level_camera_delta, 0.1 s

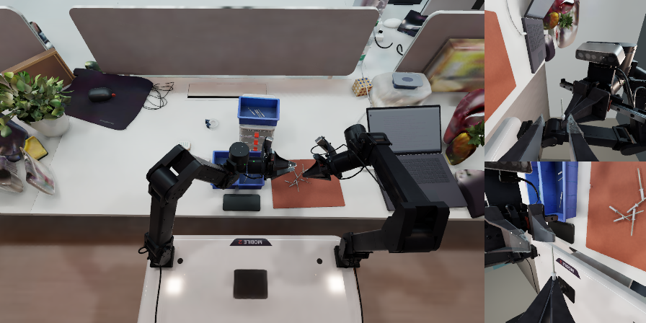R 212 762 381, -75 66 0, 66 75 -2, 2. L 166 773 415, 100 2 -1, 2 -100 2, 22. Camera 937, 0 87 49, 100 0 0

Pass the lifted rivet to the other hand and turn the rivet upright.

R499498500500500501498 L500500501500500500499
